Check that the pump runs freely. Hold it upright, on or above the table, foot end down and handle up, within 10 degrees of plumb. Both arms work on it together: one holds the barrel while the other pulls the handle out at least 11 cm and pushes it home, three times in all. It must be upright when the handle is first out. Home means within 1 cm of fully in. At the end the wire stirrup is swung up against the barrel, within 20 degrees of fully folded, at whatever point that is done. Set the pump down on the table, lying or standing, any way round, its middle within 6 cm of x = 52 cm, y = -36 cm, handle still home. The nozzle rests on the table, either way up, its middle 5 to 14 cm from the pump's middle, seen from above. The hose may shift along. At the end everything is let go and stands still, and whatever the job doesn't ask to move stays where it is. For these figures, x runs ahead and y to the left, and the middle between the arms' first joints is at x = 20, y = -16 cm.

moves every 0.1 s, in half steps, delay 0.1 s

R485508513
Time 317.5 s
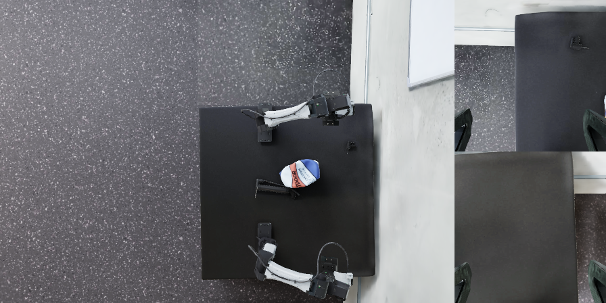C592 R612930106543590503501502400098 L611926285547588501501501400098

R472516527501500503500
R438534557499504506500
R413540583498506504500
R391548595498510504500
R388552593498516504500
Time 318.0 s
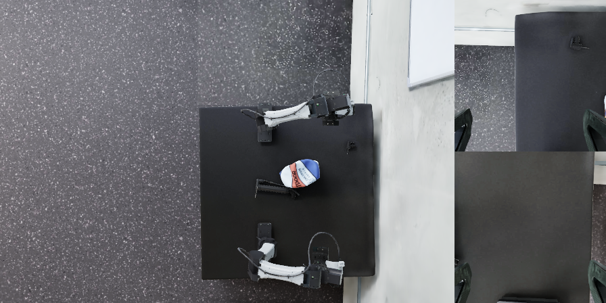C592 R598937121537593506508503400098 L611926285547588501501501400098

R387560591498522508500
R389566587499528511500
R392566584498536508500
R397564584499540506500
R400564586501544503500
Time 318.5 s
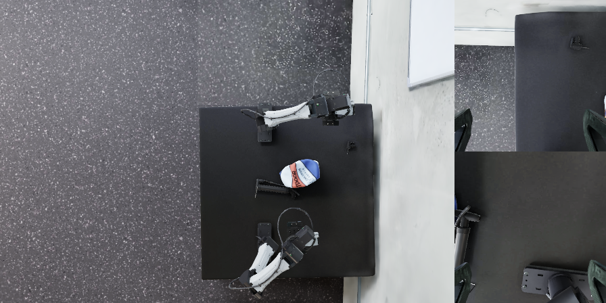C592 R574949143528596505515501401098 L611926285547588501501501400098

R403564589501546503500
R401568593503544504500
R400568601505540504500
R394566598505534504500
R389566600503530508500
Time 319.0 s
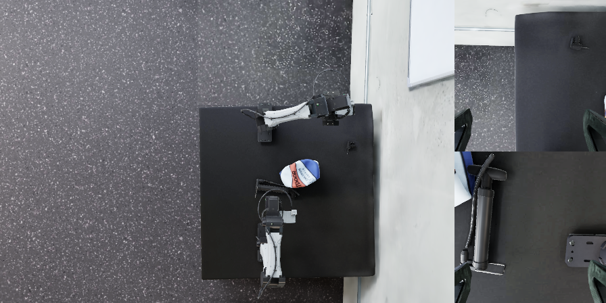C592 R551964165523597499505498400098 L611926285547588501501501400098

R390560603506526511500
R391552606507522512500
R413536581507518510500
R434526562505514509500
R463508536506510507500
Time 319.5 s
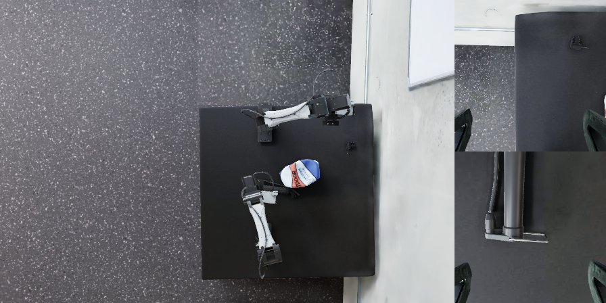C592 R530978185518598496495497400098 L611926285547588501501501400098

R478498523506508505500
R488494512505504503500
R490494513
R490496511
R492496512
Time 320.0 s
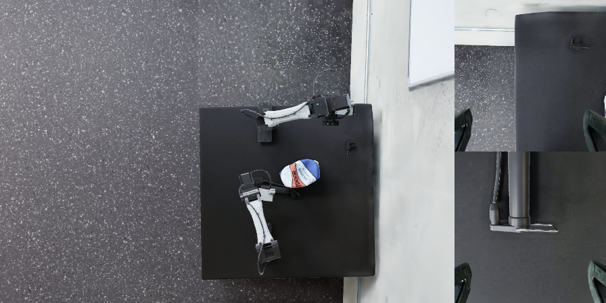C592 R528978186517599497492498400098 L611926285547588501501501400098

R493496510
R497498507
hold
hold
hold
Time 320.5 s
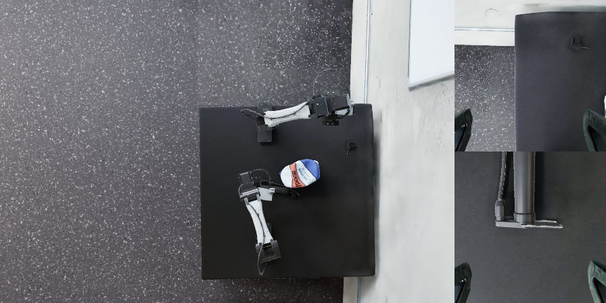C592 R527977188516599498492499400098 L611926285547588501501501400098

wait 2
R496506500507500503493
R492512503514500507493
R485526495528500511484
R482532487542500515487
R483540481543500516484
R489550477537502515490
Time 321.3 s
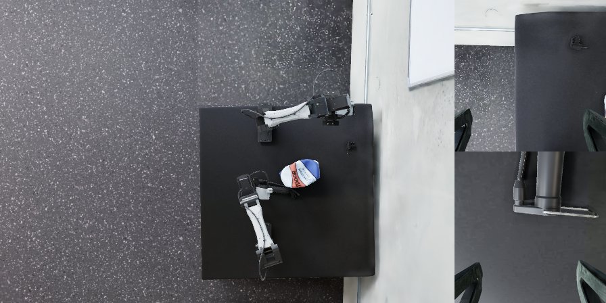C592 R522983192508597521492522403077 L611926285547588501501501400098

R501568474520502509494
R511576472507502503500
R529562472498506499500
R544548472495510497500
R561534473495514497500
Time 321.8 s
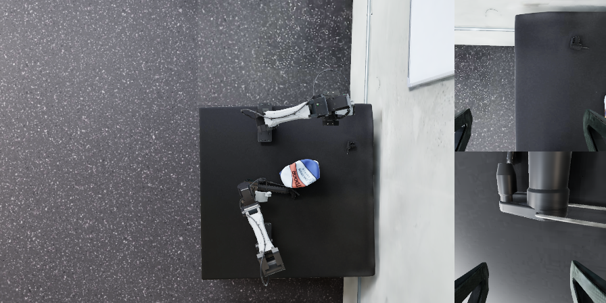C592 R522994191502593536488536408069 L611926285547588501501501400098

R576524474495520497500
R580514476496522498500
R579504482498522499500
R572502483496518500500
R565506484489512499500
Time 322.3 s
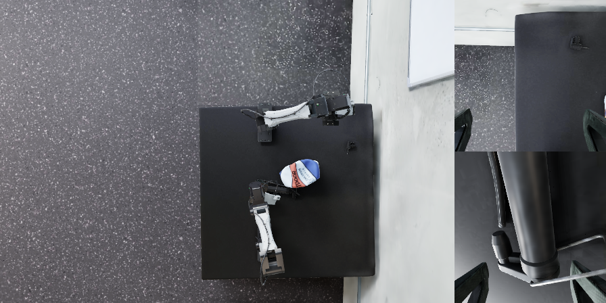C592 R535997190507594534473534410069 L611926285547588501501501400098

R546514482474504503490
R530518483463496509490
R516520494459490512483
R511522496460484514487
R512520497471474511484
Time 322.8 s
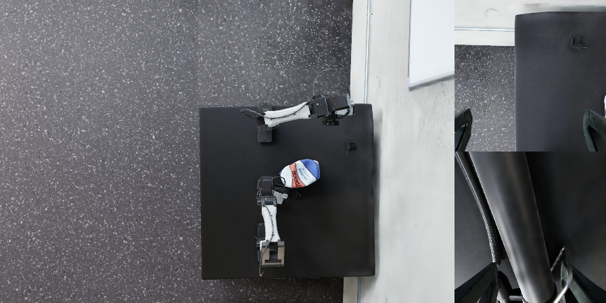C592 R542999188504599512469513406050 L611926285547588501501501400098

R512520497478466510490
R509510495488464507493
R505506498493466506500
R503502495496476505500
R501500494496484503500
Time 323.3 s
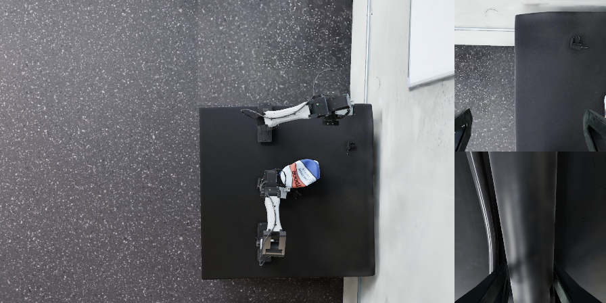C592 R545999189501600501485501401036 L611926285547588501501501400098

R499500493496492503500
R499500493498494504500
R499500493498496504500
R499500493496496503500
R499500493
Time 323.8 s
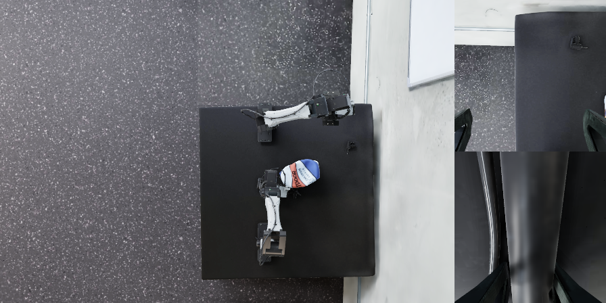C592 R544999189500600501488501401036 L611926285547588501501501400098

R503500495
R505500498
R505500498
hold
hold
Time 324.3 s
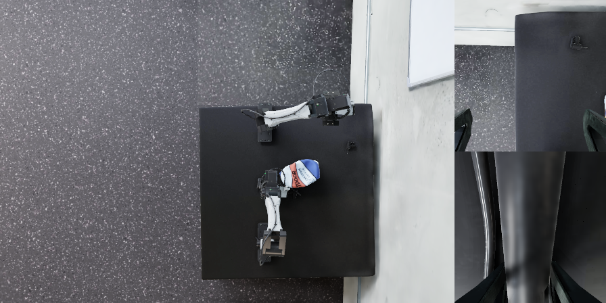C592 R544999188498600500489500401036 L611926285547588501501501400098

hold
R503500499500502500464
R502500501500500500464
R501500503503500499472
R500500504503498499472
R500500504503498499472
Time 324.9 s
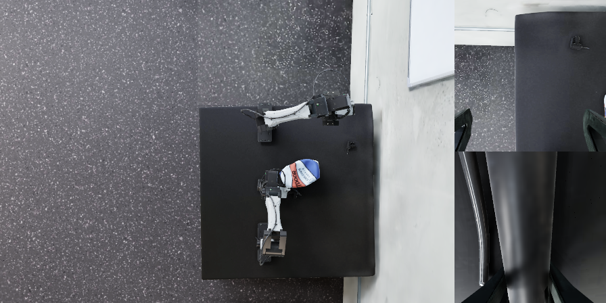C592 R544999187498600499488498401029 L611926285547588501501501400098

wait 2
R501498494
R501496485
R503492460
R507488437
R517484407
R527480396
R537474398501502494490 L500500487497506496500
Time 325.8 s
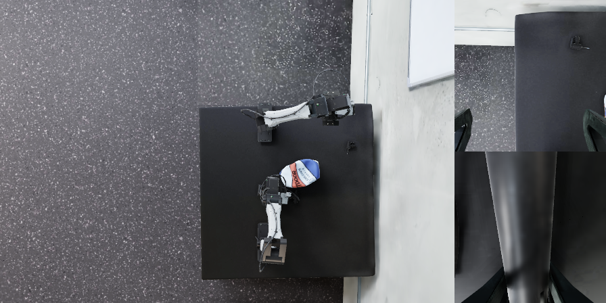C592 R547999176498600501489501401029 L611926285547588501501501400098

R543472403499500488490 L499498473494512495500
R559464435496496471490 L498496444486528487495
R573456461494496457490 L499486413478542476495
R588450486492494446490 L495480387472554469492
R599438505495496436490 L492476375469560468494
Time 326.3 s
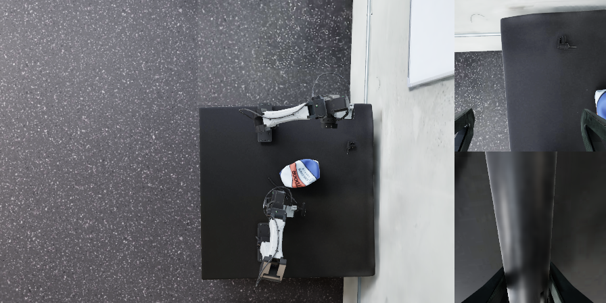C592 R556996164512599498491499400029 L612927276552585488487494401091

R607424517499496431490 L490478370468564470493
R610420516498498428474 L489480369465564470495
R608422511495498427474 L486480370465564470493
R607422508494498424474 L481478370464566472495
R603424506494498424490 L480476369464566472493
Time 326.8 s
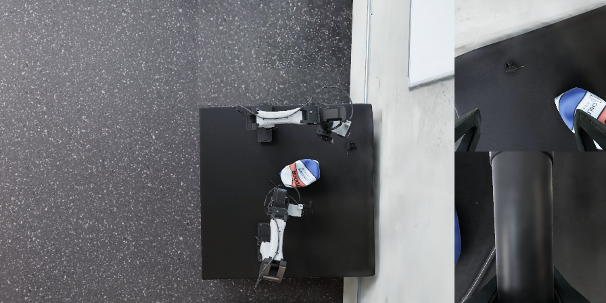C592 R573985168549587498495501400027 L614926254555568453449483416081

R600426509494500424490 L479476371464566472494
R595428505494500424490 L474476373466566473492
R590432500492502423490 L470476376466564473495
R585436489487502423490 L469478377465564475493
R581442478480504424490 L467484381466564478495
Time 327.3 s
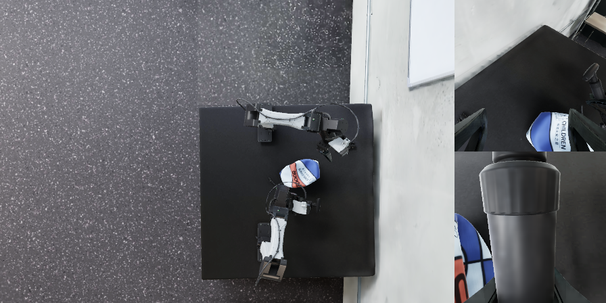C592 R589976175579562505499510400027 L615924232545547424420484443070

R577444472475504426490 L468490384468566483493
R572444470470506428490 L468494385470566484495
R563450463460510435490 L467494392472564485493
R555466462449512443490 L466494398474562485495
R539494463438512462490 L467494420478550490500
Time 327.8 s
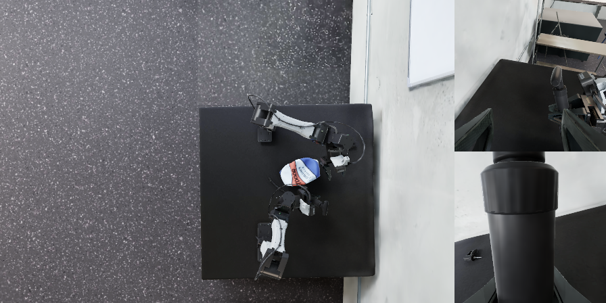C592 R606961179599513508504528404027 L614922208517525405402494481060

R527514471432510479490 L470496442483540494500
R512516484446504492490 L472494469489526499500
R504512491463502498490 L478496485494516504500
R501510494478500501490 L483496494496510505500
R500508496488500501490 L485496495498508504500
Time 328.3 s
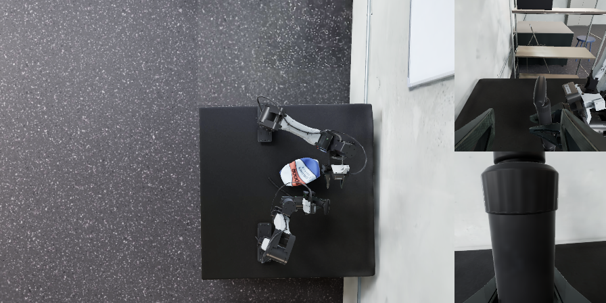C592 R611961175600499501501503400027 L613921199501517401400499498059

R500508496495500502490 L485498495498508504500
R498506495 L487498494498508504500
R498506495 L489498495498506504500
R500504496 L493498497
hold
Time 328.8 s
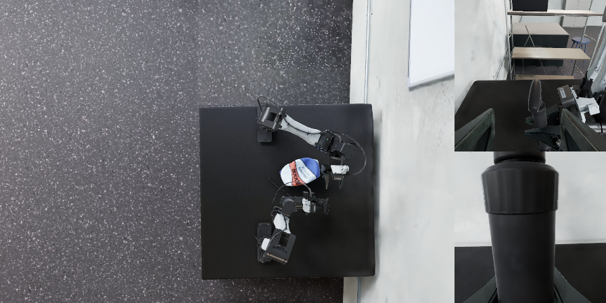C592 R610961175600500501501499400027 L611921199498516401400498502059

hold
hold
hold
hold
hold
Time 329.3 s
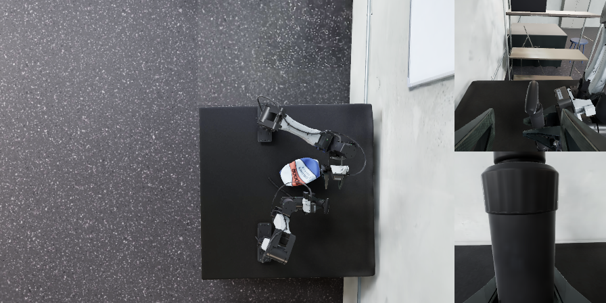C592 R611962174600500500500499400027 L611921199497515401400497502059

hold
hold
hold
hold
hold
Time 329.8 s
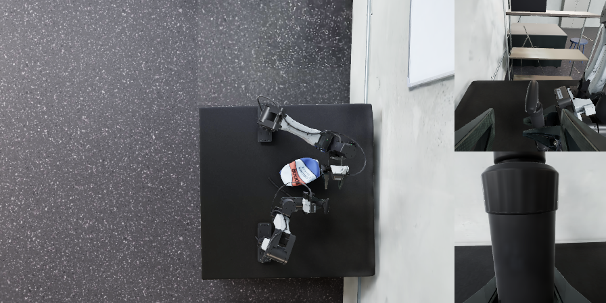C592 R611962174600500500500499400027 L611921199497515401400497502059

hold
hold
L501510489499502502500
L500520480499504506500
L497548459500510518493
L495574445502512529493
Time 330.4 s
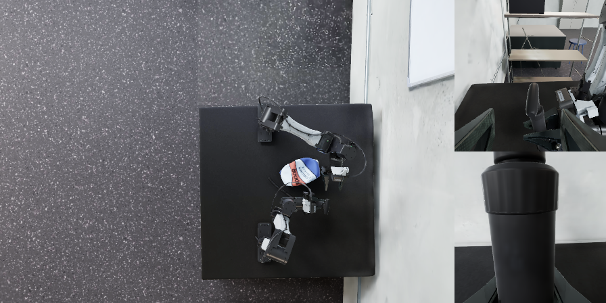C592 R611962174600500500500500400027 L611922195495514401400498505055

L492582432502514534493
L489578429503512537495
L487554430504508529495
L488538432505502522500
L495518449503496512500
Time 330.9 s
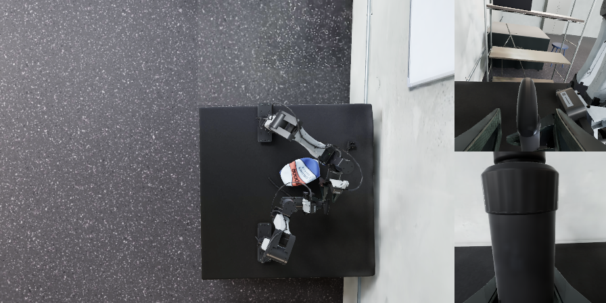C592 R611962174600500500500500400027 L608936179482512402403482516046

L503506461501494507500
L511498481501492503500
L513494491502494501500
L513490495500494500500
L512488497
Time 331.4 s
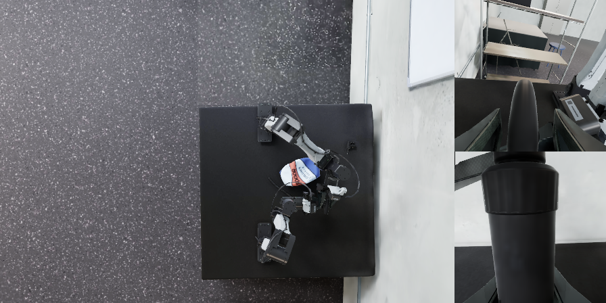C592 R611962174600500500500500400027 L607938175482512402404478515046

L512488497
L511488496
L511490496
L507494499
L504498500
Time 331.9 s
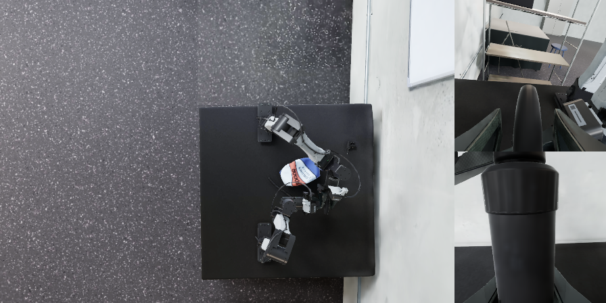C592 R611962174600500500500500400027 L608937174484512402403479514046

hold
hold
L500500500500500500460
L500500500500500500460
L500500500500500500477
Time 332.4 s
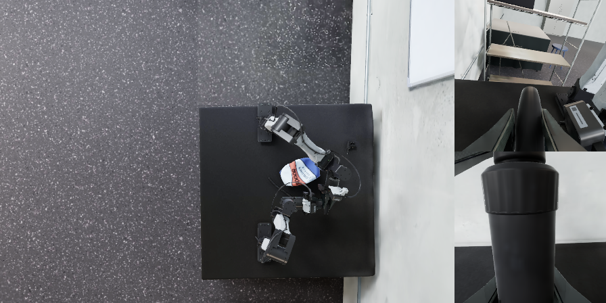C592 R611962174600500500500500400027 L608937174484512402403479514021

L502502501500500500483
L502502501500500500483
L502502501500498500483
R499500502500498500522
R499500502500498500522
R499500502500498500518
R499504502 L496496503
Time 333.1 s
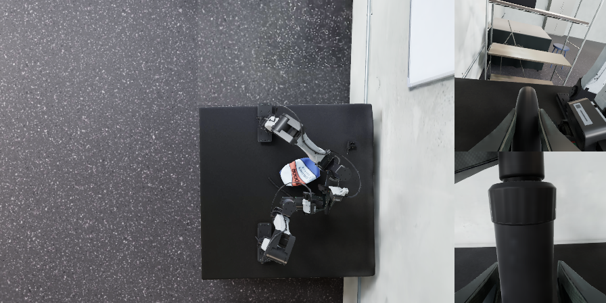C592 R611961174600499501501500400048 L609938174485513402403479512019

R500506500 L495494502
R500506500 L495494502
R500506500 L495490502500502496490
L495484502499502493490
L495470502499502484490
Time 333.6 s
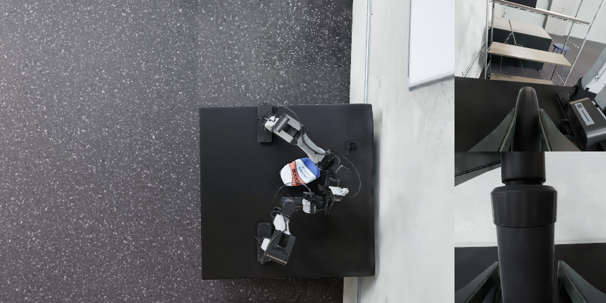C592 R611961174600500501501500400048 L609938174485513402403477512019

L497450501497502474490
L498432499495502464490
L501416498491502458490
L496418500488502459490
L493424501488504464490
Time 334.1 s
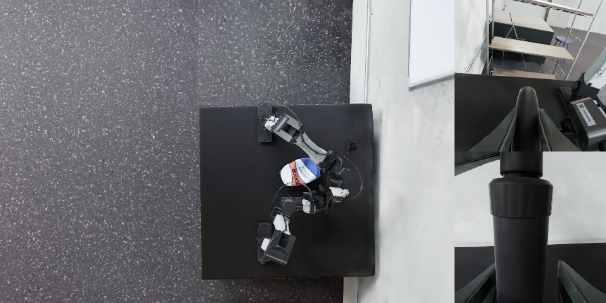C592 R610961174600500501501500400048 L610935174486518403402484511019

L490440502491504472490
L491450500490502478490
L490454502491502481490
L490454502492502483490
L488454501492502483490
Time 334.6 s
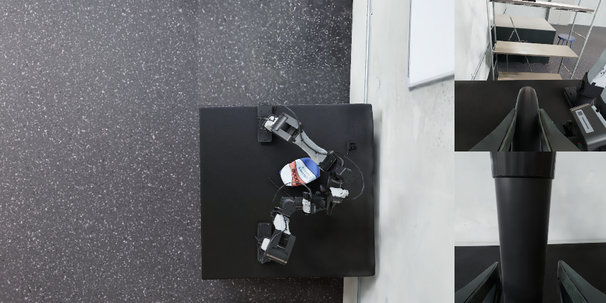C592 R611962174600500501501500400048 L610933174486518403401490512019

L488454501492502485490
L490458502491502487490
L493472501495502491490
L496488498
hold
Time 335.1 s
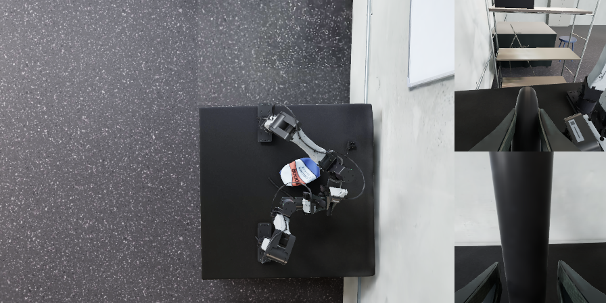C592 R611962174600500501501500400048 L609927174487516402401498513019

L498504499
L500506500
L500504500
L500504500
hold
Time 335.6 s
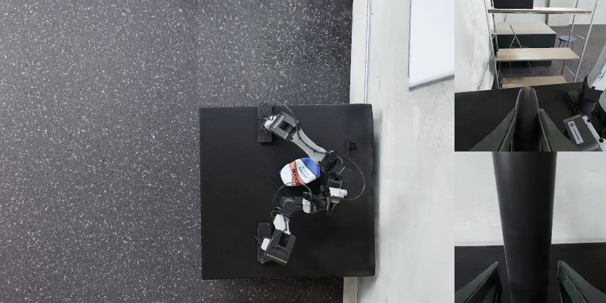C592 R611962174600500501501500400048 L609927174487516402401497513019

hold
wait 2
R500500500500500500460
R500500500500500500460
R500500500500500500473
R500500500498500499472
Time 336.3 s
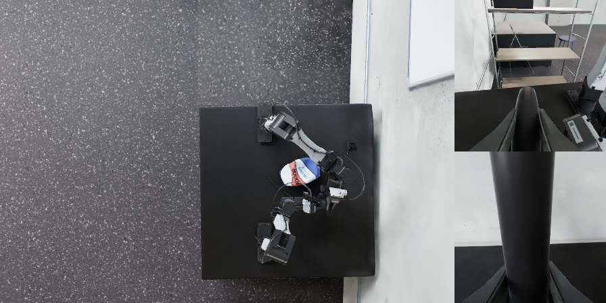C592 R611962174600500501501500400029 L609927174487516402401497513019

R500500500498500499472
hold
hold
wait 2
L500462500
L502420501
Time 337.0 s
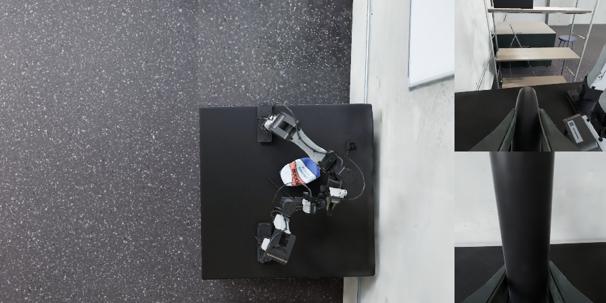C592 R611961174600499502502501400029 L609927174487517402401497513019

L502368501
L500336500
L500326500494500499490
R499502497 L501332498494502499490
R500502496 L502370496494504499490
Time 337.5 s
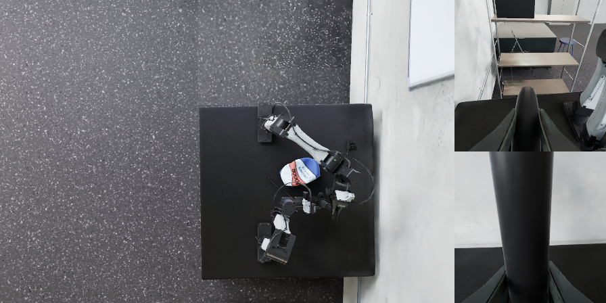C592 R611961175600499503503502400029 L609900174488519402401497512019

R500502496 L502402496494504499490
R500506496 L502482496494504499490
R500510496495502502490 L494530504490502498490
R498512499494502504490 L492590507490502498490
R499504506 L493640510
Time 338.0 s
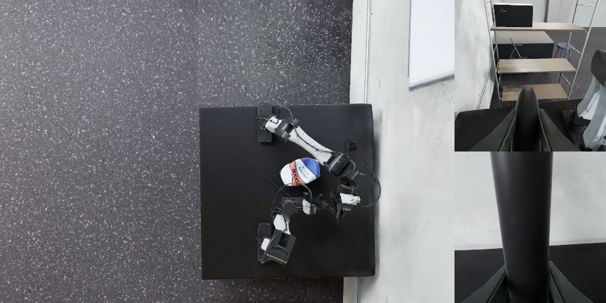C592 R611961173600499499499501400029 L609893173486515402401498514019

R500492513 L503684504506498505490
R499484515506492496490 L512720497513496510490
R499482515508492497490 L516722494515496511490
R499484515508492497490 L513710495515496511490
R500484513508494497490 L512668497516498512490
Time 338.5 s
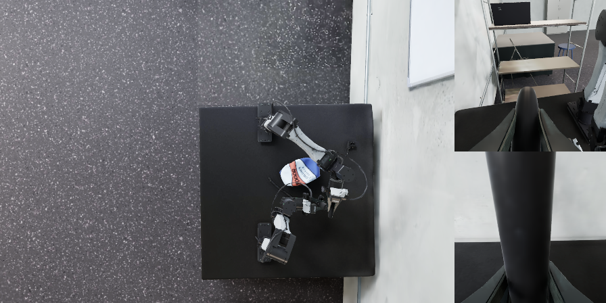C592 R611964172600501498498496400029 L607918174486510401401504514019

R502484510508496497490 L511640496516498514490
R500484509508496497490 L510564498514498513490
R500484509508496497490 L510504498514498513490
R501486507506498496490 L508436497513498510490
R501492503 L505384498507500510490
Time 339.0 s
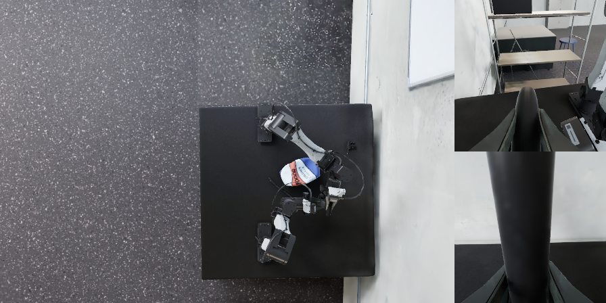C592 R611961174600500501501500400029 L608925174487515402401501513019

R499510493495504502490 L503340499
R497520488491506505490 L501318498496502505490
R498522486493506506490 L502330496496502505490
R498520486494506504490 L504350495496502505490
R498518486496506503490 L504400495496502505490
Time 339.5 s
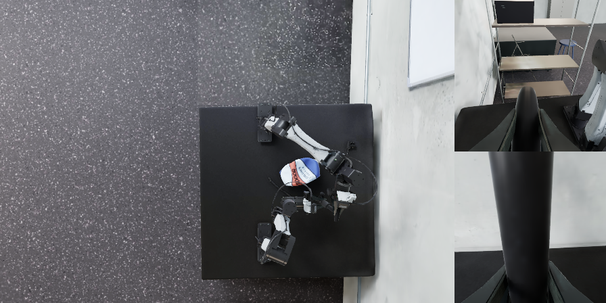C592 R611959176600498503503503400029 L609891174488518402401498512019

R498520486494506504490 L504436495496502503490
R498526486491504505490 L495488502491504500490
R498526486489504504490 L488532507488502497490
R499524488489504504490 L486594511490502498490
R502512501494502504490 L490638513
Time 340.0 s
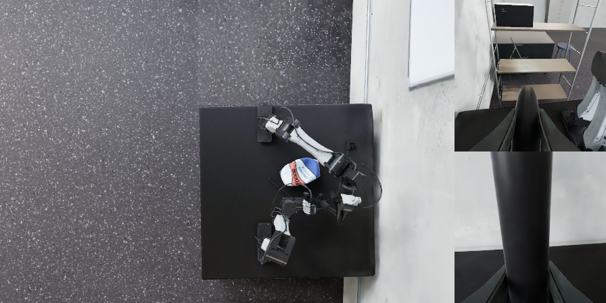C592 R611962173600500500500501400029 L609894173486514402401498514019

R503496508 L499682506
R503484512506496496490 L511722496512498508490
R502480514509494495490 L516726494515498511490
R502480514509494495490 L515714496515496511490
R502480514508494497490 L512674497516496512490
